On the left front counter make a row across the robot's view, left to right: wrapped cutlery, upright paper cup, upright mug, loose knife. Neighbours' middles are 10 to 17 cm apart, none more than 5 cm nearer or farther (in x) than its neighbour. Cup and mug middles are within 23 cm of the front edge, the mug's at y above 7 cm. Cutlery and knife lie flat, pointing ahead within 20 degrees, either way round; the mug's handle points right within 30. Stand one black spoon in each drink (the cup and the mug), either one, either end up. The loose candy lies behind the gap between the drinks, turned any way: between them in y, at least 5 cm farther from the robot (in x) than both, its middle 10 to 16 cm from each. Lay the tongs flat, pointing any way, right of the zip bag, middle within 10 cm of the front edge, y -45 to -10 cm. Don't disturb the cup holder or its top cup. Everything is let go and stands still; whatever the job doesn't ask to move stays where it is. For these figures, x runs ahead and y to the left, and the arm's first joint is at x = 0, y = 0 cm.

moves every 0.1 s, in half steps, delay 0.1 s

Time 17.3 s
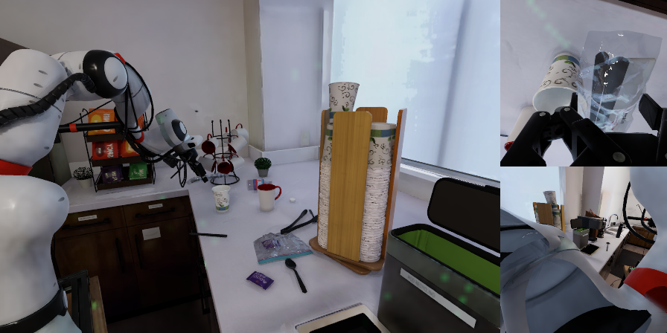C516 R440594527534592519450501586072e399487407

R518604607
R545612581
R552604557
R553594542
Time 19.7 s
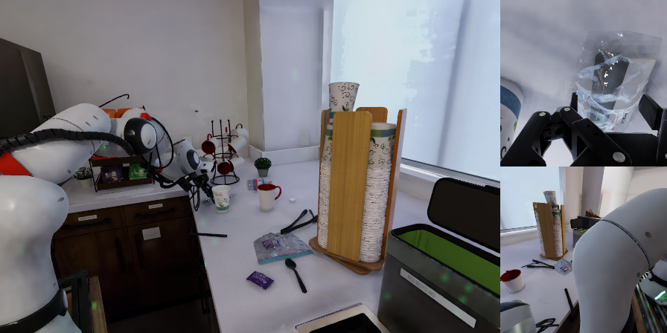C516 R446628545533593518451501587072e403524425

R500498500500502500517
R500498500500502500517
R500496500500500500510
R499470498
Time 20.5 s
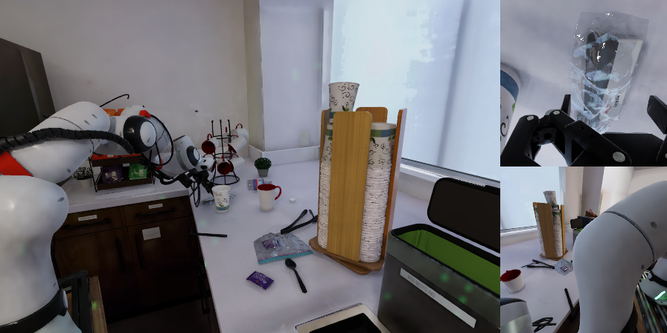C516 R447620548534592520451499587085e403521425

R507352474494502502492
R536386449493500503484
R566418427493500503491
R601448401494498507481
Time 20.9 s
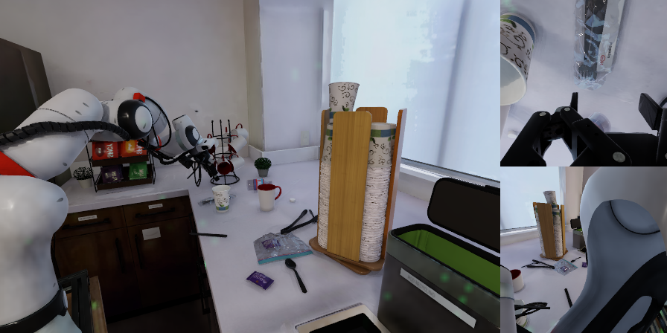C516 R452598548535591521451499587068e405511421

R620462384495496508489
R627470380504490516483
R622474377510484520492
R617476377509486518494
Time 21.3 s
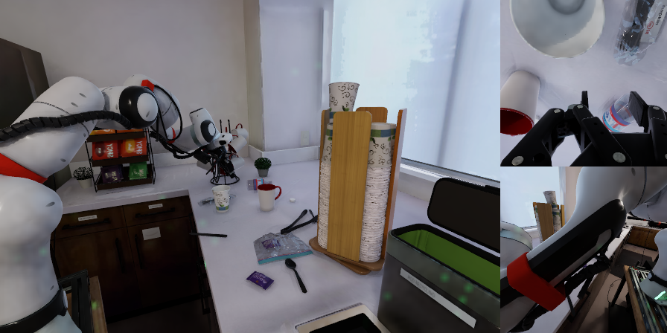C516 R474593537531592522450496586048e414503414

R613476377505488513500
R604480382501492508500
R597482391500494504500
R580488407499496503500
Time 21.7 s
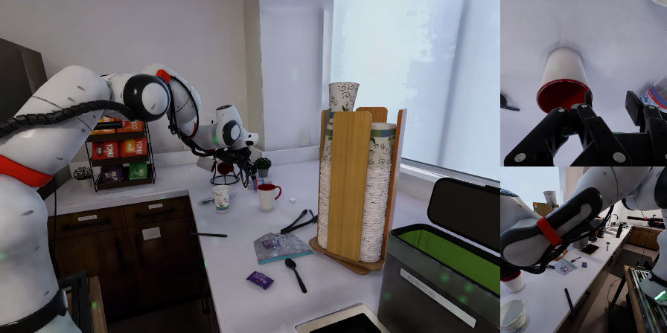C516 R499590520525593527447490584045e425497404

R569494419
R551500437
R538502449
R518514469
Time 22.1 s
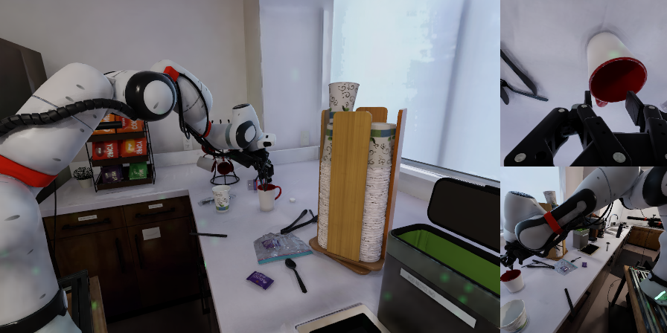C516 R514590508525593526447490584045e431496399

R503524486
R490524497
R484518502
R484508504
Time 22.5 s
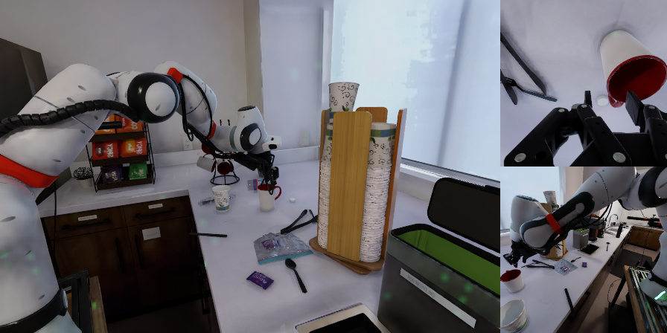C516 R518593505524593526447491584045e433497398

R486500501
R487498501
R487498501
R489498498
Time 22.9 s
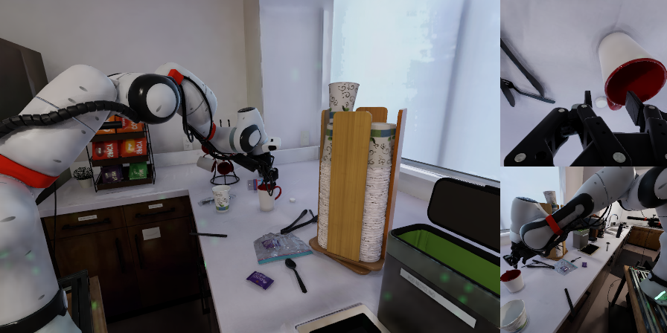C516 R517593506524593526446490584045e433497399

R492498497
R495500493
R497498493
R497498493
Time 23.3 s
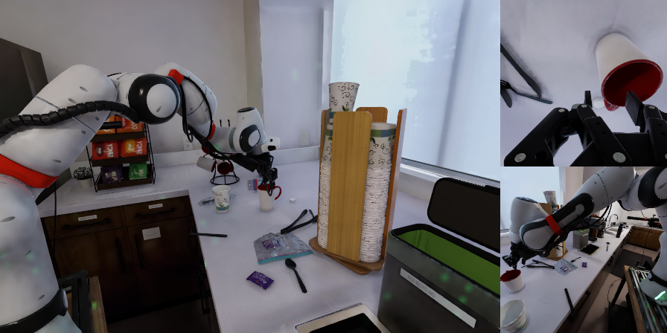C516 R516593506524593527446490583045e433497398

R495496493
R496496495
R497496497
R497496499
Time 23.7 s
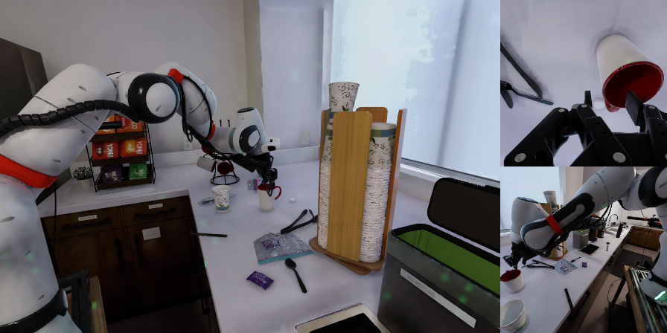C516 R516593506523593527446490583045e433497398

hold
hold
hold
hold
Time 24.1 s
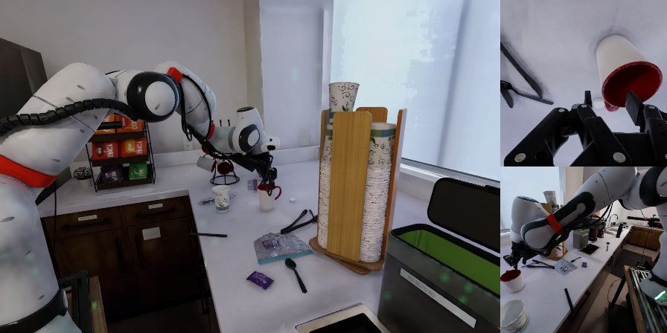C516 R516593506523593527446490583045e433497398

R505522507
R507542512
R511560517
R515572522
R518568525
R524558527
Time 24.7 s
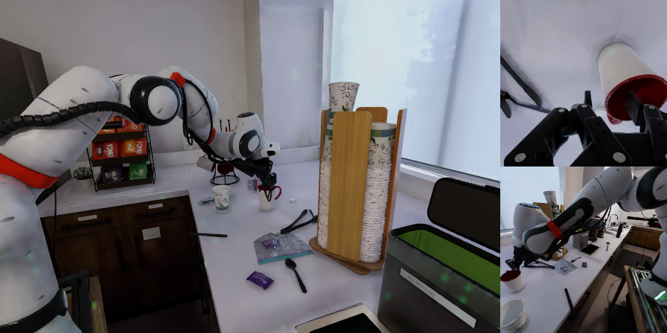C516 R515600505522594526446490583045e434499399

R524540529
R523534525
R520524524
R519518522
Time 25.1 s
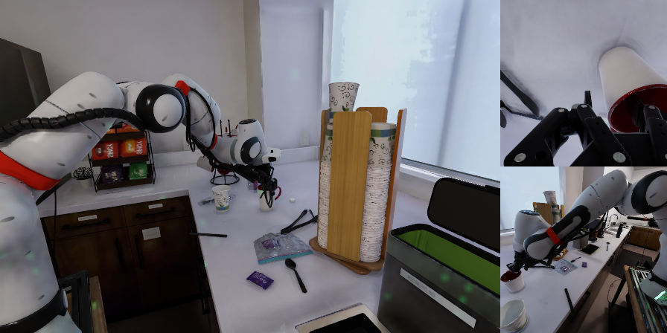C516 R516604506522594526446489583045e436502400

R517512521
R516510519
R516508519500498496460
R516508519500498496460
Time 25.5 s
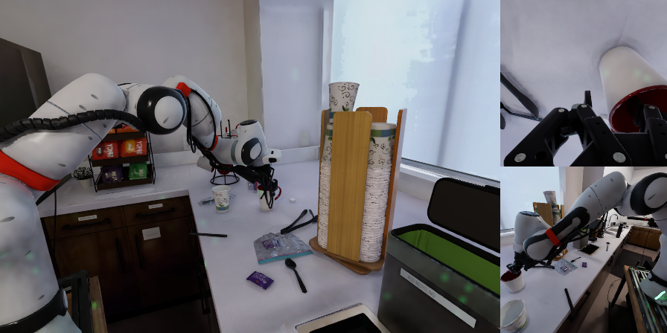C516 R516606507522594527446489583043e436504401

R515508518499500496460
R514504514499500496470
R511500506499500498481
R507498502497500499491
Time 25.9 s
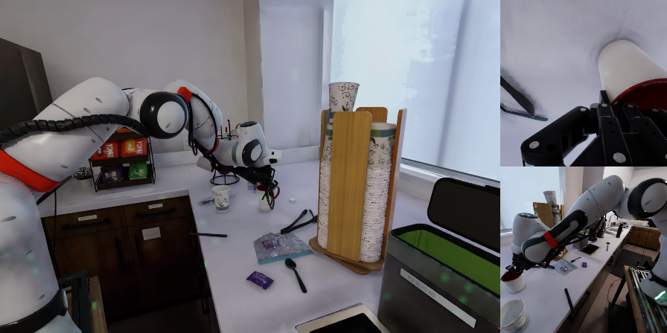C516 R517607509523593527445489583009e436506402

R503498497498500501493
R500498496498500501493
R500498494498500501493
R500498494
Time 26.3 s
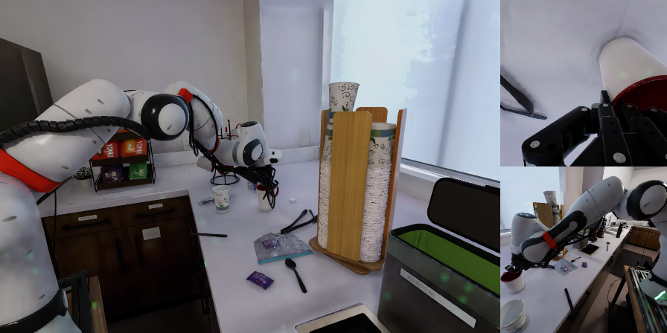C516 R518607510523593527445489583008e437507403

R500498494
R500498496
R500498496
R499498496
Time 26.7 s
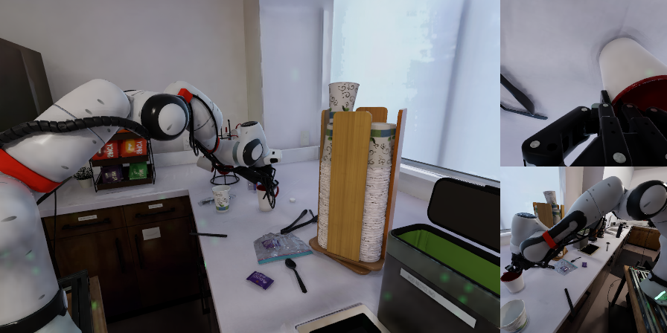C516 R518607509523594527445490583008e436507403

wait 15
R495476498500504500493
R492456497500508500493
R464432484502530499493
R436412473502550499493
R404422458502566499493
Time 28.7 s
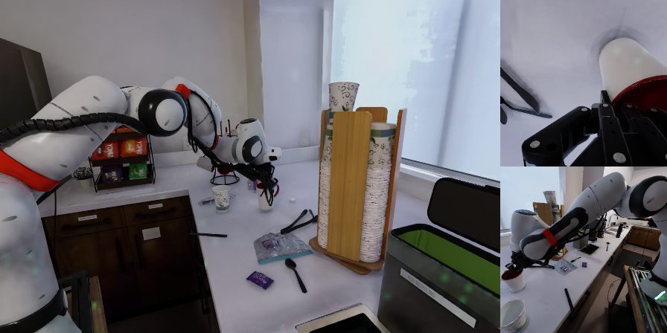C516 R518604508523594525448490585008e436505402

R382438445502576499493
R376464435502582499493
R380484429502584499493
R384496429504584499493
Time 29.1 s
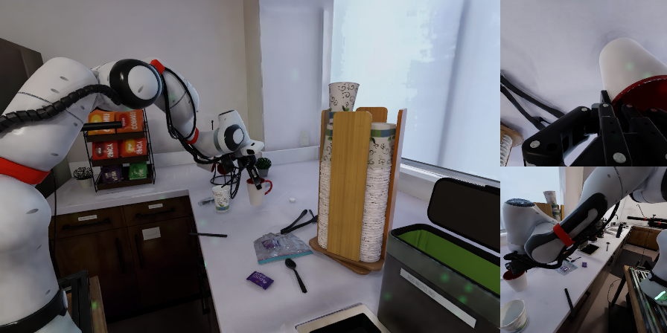C516 R502596501531594513485492598008e421490402

R390500431503584497493
R390500438505582496493
R389498442505580496493
R398498452507568495493
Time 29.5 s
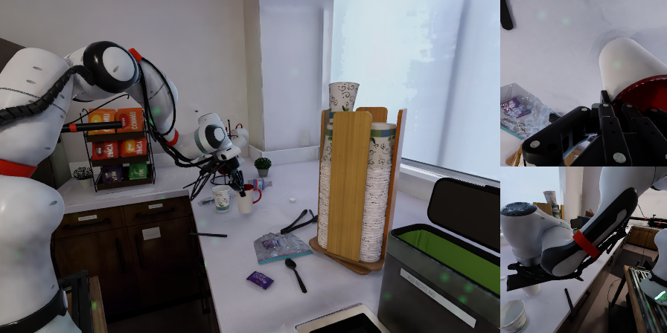C516 R485599489534594497527493596008e409483401

R409498460507558495493
R432502473507544495493
R451508485507534495493
R474512499507522495493
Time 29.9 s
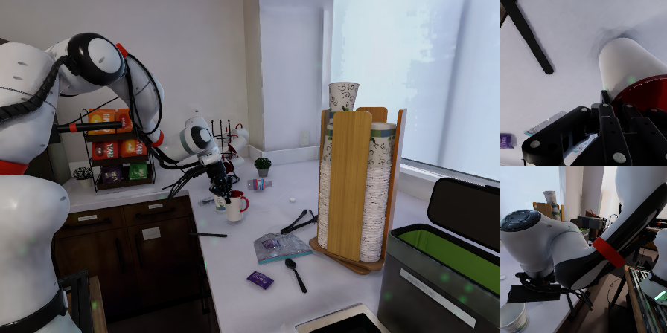C516 R472603480532594488553493585008e402480400

R487514510505512496493
R495508519507506495493
R500506528507504495493
R500504534507502495493
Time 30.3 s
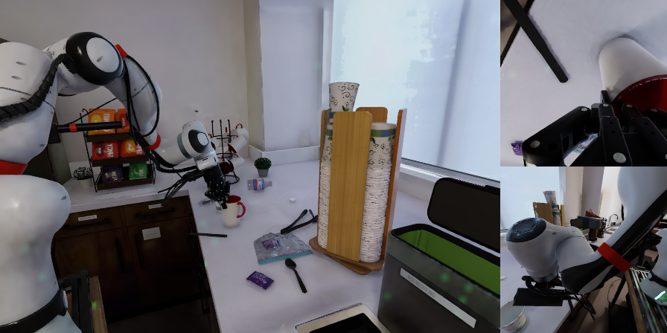C516 R469606477531594485558494581008e401479400

R500508534507502495493
R500508534507500495493
R500506534507500495493
R500506534507500495493
R500506534507500495493
R500506534507500495493
R502506532505500496493
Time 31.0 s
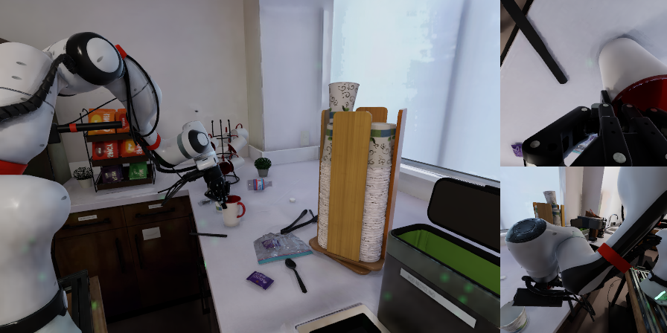C516 R469606477531594485559493581008e401479400

R503504525
R505504517
R504502511
R504502505
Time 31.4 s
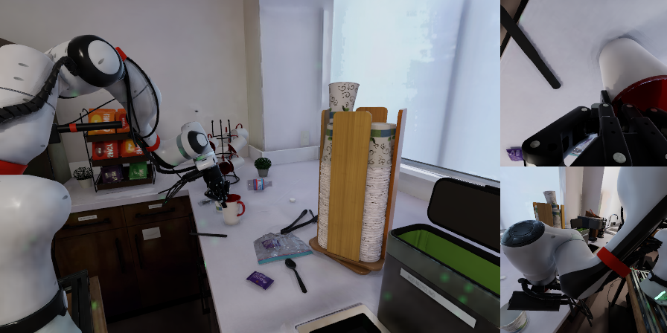C516 R469606481533594487558490581008e400481402

hold
hold
R499502496
R499502496
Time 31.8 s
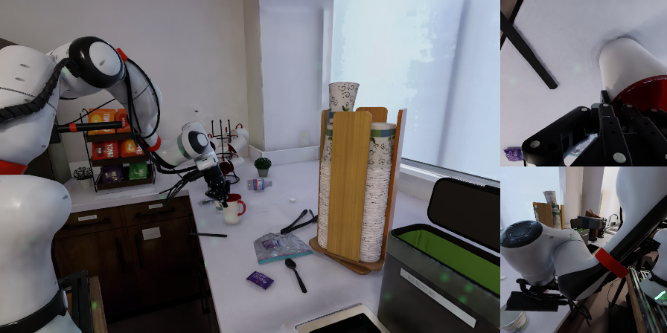C516 R470607482533593488558490581008e400481402

R499502496
R499500496500500500531
R499500496500500500531
R499498496500500500529
R497496499500500500519
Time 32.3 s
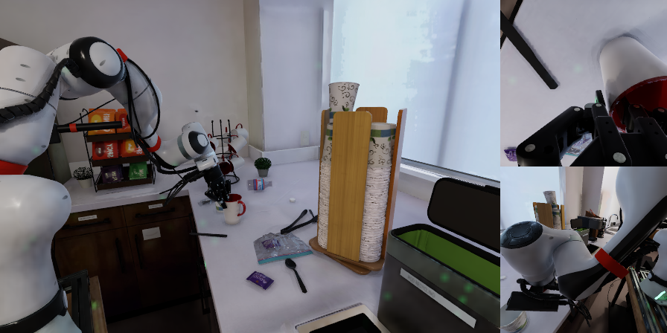C516 R470607481533593487558490581020e400481402

R490466502500500500509
R484440504
R473412502501496502500
R462390496500490506500
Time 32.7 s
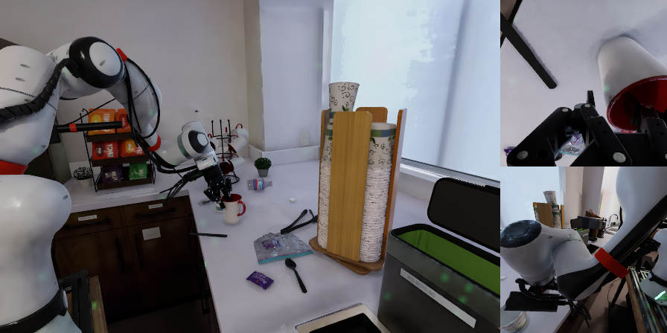C516 R469605482534593488558490580039e400481402

R450410472497482510500
R444440449497474514500
R430500414495460521495
R419544390495450526495
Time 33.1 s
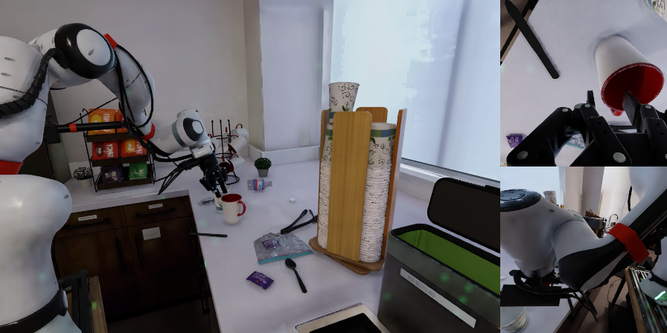C516 R465595482532594490553491584038e399475396

R421568391498448527500
R427572400500450528500
R439558421501458523500
R451546440501466519500
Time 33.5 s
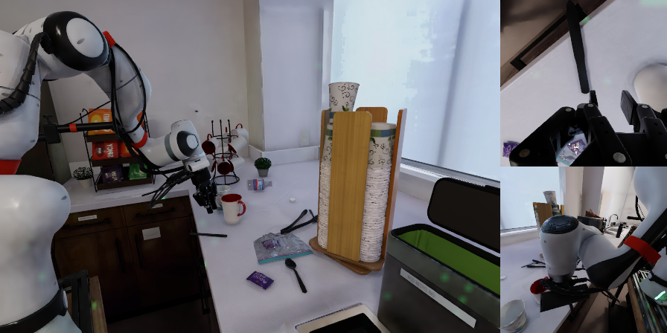C516 R457607468523597492534499594034e399472391

R465532460503476514500
R473526476504482511500
R482512488505488507500
R487504494504492505500
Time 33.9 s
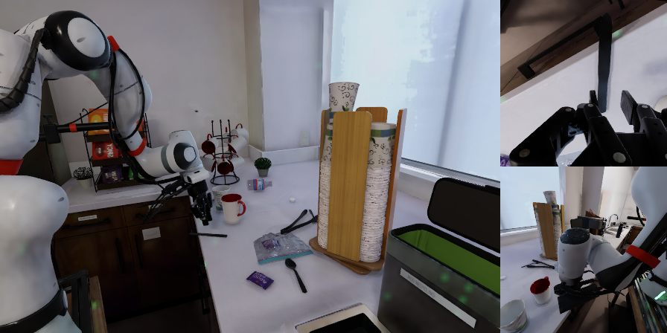C516 R453614462519598494524501597034e401472390

R490498497502494506500
R491494499502494506500
R491494499501494504500
R491492499501494504500
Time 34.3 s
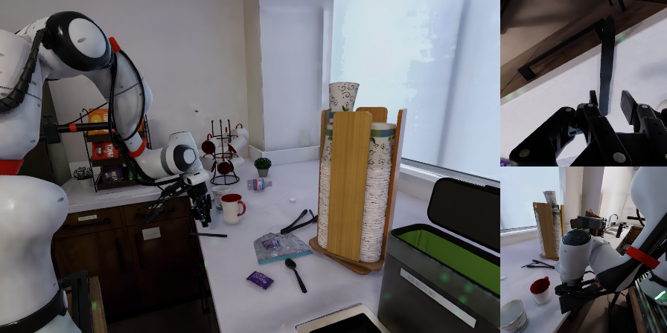C516 R452615462518598494523501597034e401472390

R493492498503494503500
R495492498
R496492495
R495492493
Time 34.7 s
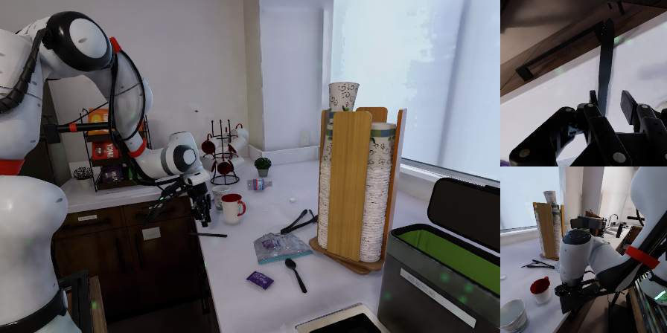C516 R452615462517598496521501598034e401472390

R494492496
R497494497
hold
hold
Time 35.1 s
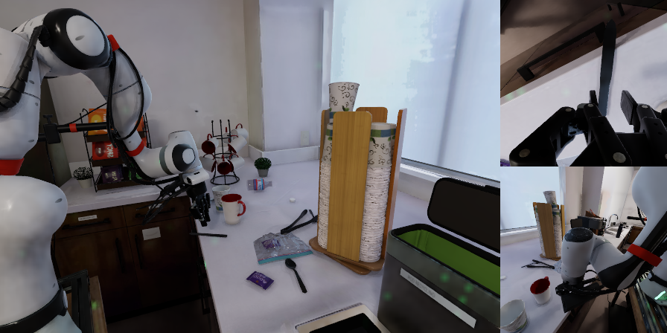C516 R451614462517599496520500598034e401471389

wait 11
R524522501
R546542502500496500500
R544558502
R536570505
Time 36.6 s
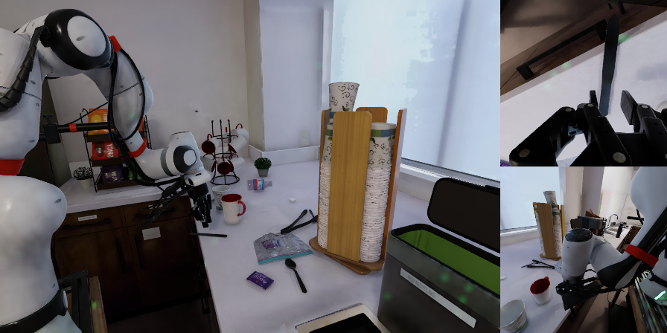C516 R453615461516599497520500598034e402471389

R519564510
R508554514
R505538517
R505526517
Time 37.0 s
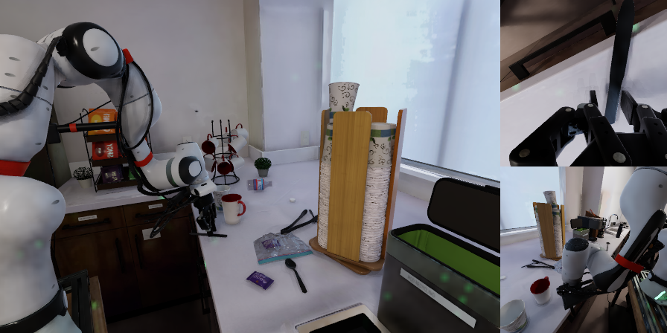C516 R457624459516599497519500598034e405476394

R504516516
R501512514
R501508513
R501508513
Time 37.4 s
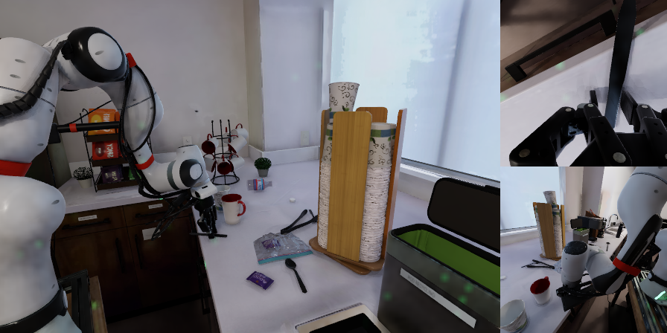C516 R457627460517599497519500598034e406478396

R501506513
R501506513
R500506511500500500467
R500506506498500501467
R501504504498500501470
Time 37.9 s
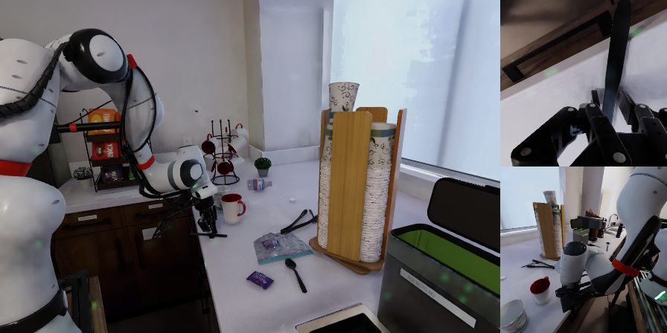C516 R457627461517599497519500598025e406478397

R500504500498502501481
R499504498498502501485
R498504494498500501485
R498504494498500501485
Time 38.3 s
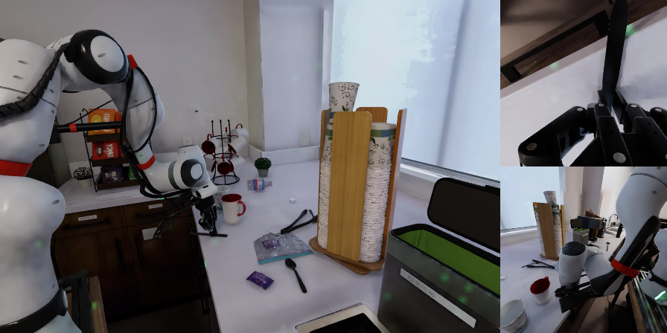C516 R458627462517599497519499598015e406478397

R498504494
R498504494
R498504494
R498478494
R498454494
R510426494497486499490
R522400491500472500490
R554398485500454500490
R581406477500440500490
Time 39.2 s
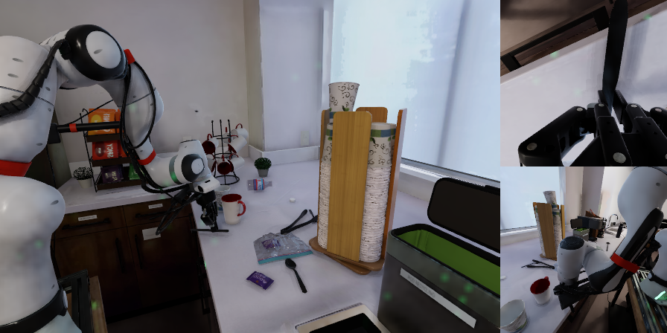C516 R460621463517599498511500599015e406476394

R602432471500432500490
R609454471500428500490
R605484478500428500490
R603506490502428499490
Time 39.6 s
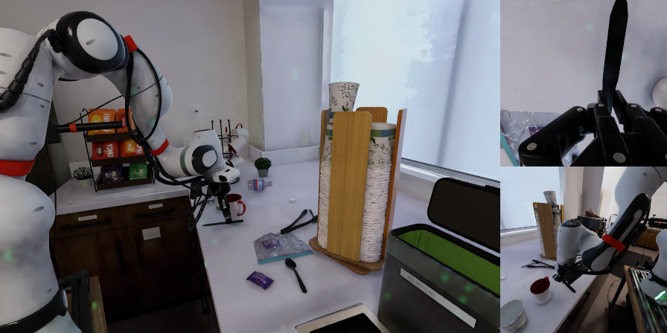C516 R474613460516599502482501598015e411473387

R584530500501438497490
R569546505503450497490
R541554512503464497490
R523552515504476499490
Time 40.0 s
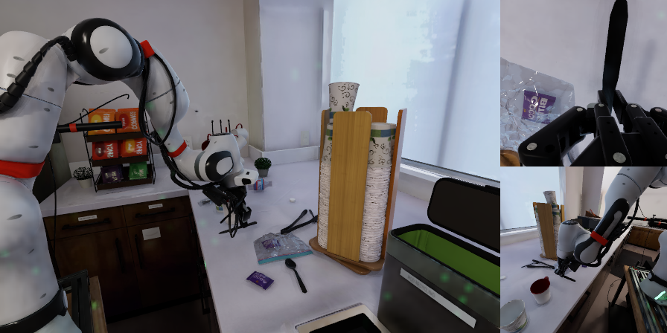C516 R489617456514599507450501586016e421477386

R510540515504486499490
R506530515503492497490
R507516512503494497490
R505508509
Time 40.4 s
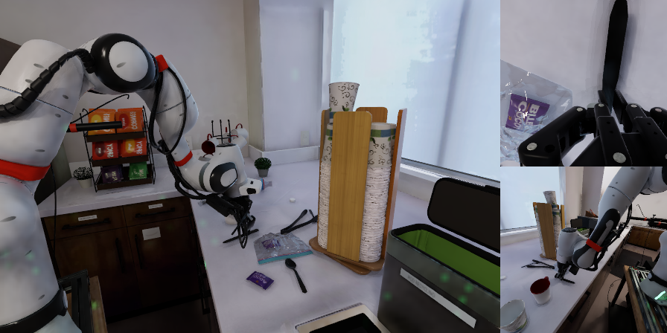C516 R490625457513599508444500583016e426482389

R507502508
R507500506
R507496506
R506496504
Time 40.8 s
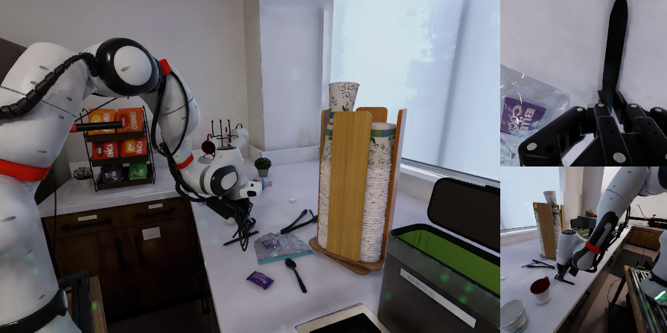C516 R490627458513599509443500582016e427483390

R506494504
R505494502
R505494502
R505494502
R505494502
R504494500
R502496499
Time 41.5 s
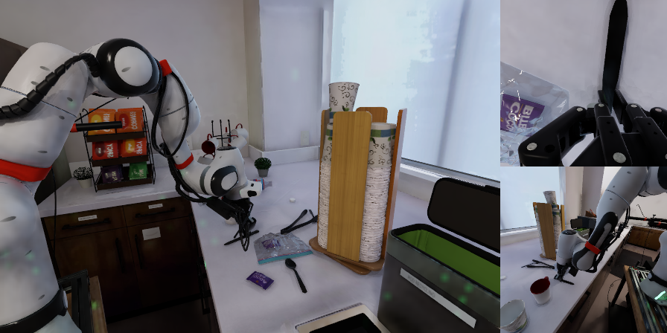C516 R490627459513599510442500582016e427484390

R501496497
R500498496
R500498496
R499498496
R499498496
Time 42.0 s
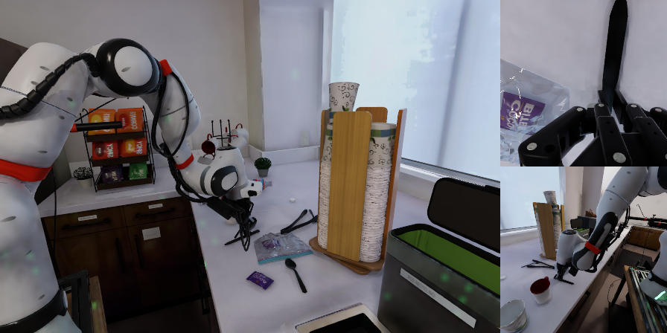C516 R491626459514599510442500582015e427484390

R497498499
R497498499
R497498499
R497498499
R497498499
R497498497
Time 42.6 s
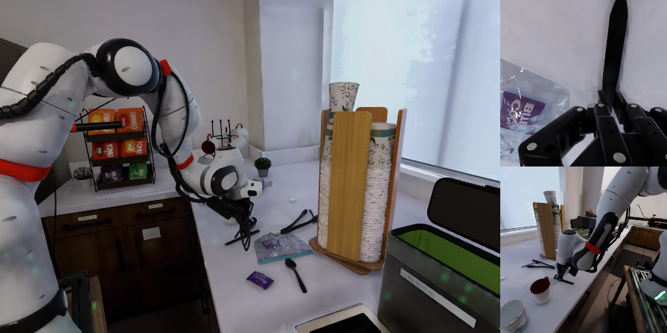C516 R491626459514599510442500581015e427484390

R499498496
R499498496
R497498499
R497498499
hold
R497496499500502500517
R497496499500502500517
R500496500500502500517
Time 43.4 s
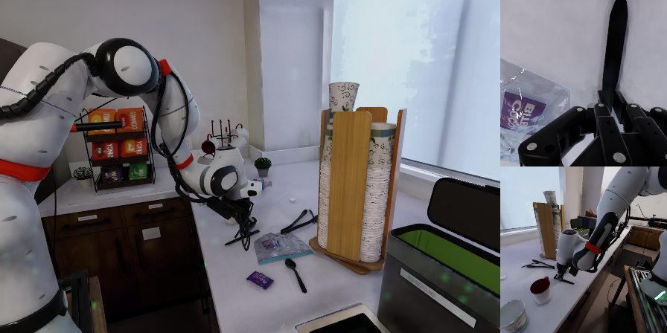C516 R491626458514599510442500581020e427483390

R500496500500502500508
R502478499
R504460499499498498500
R536438493501488491500
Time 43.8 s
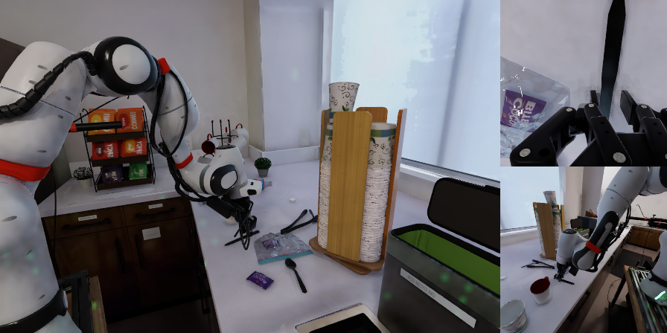C516 R491625459514598510442500582032e427483390

R564424483501476487500
R602422482502462478500
R631428483502452473500
R648450515504448471500
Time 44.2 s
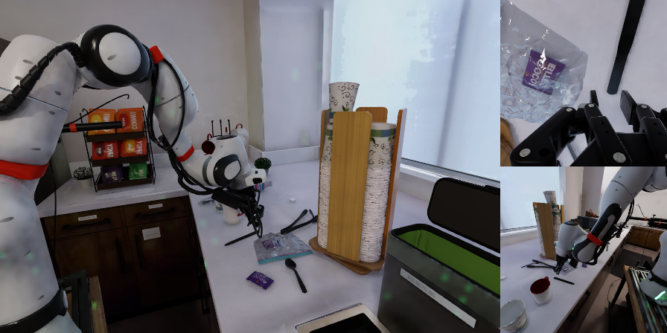C516 R500614458522597514434504575032e426479385

R655470551505446470500
R652494587505460481500
R650516609505474490500
R638532612503484497500
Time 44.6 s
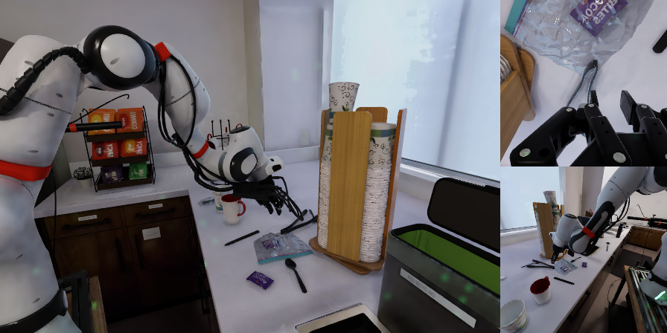C516 R518605460531593521421513560032e430480382

R625540606500490500500
R608544589501494502500
R594544575
R571550556
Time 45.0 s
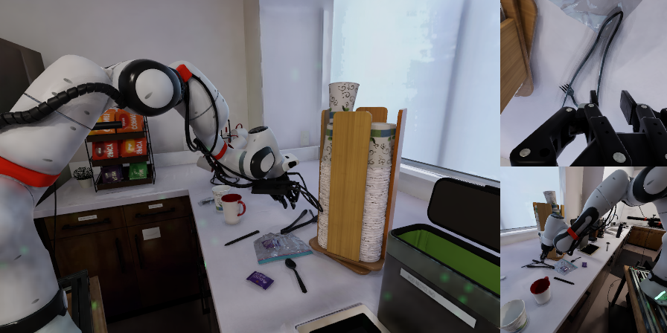C516 R535607474533592523418515556032e440494388

R555554543
R537546529
R527534520
R520524514
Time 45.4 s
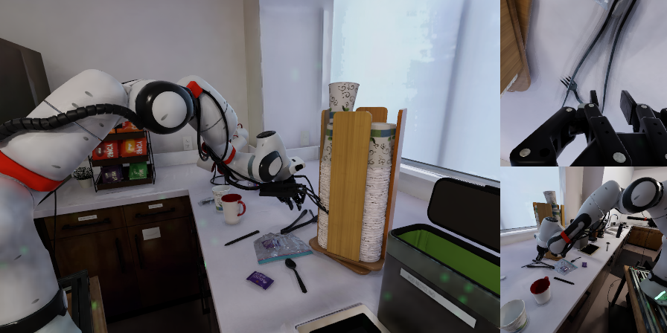C516 R541611479533592523418515556032e444502391

R517516511
R514516509
R512516508
R511516506
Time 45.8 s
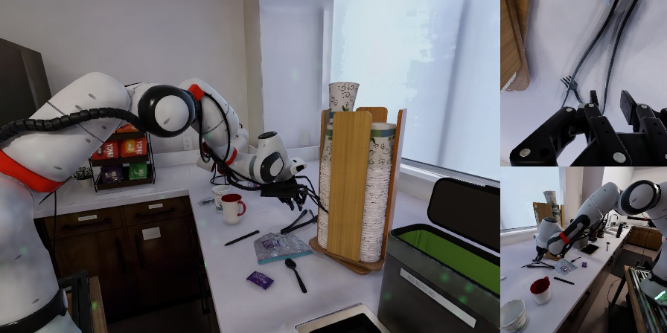C516 R541612480533592523418515555032e445504391

R510510505
R508504503
R506500500
R502496499
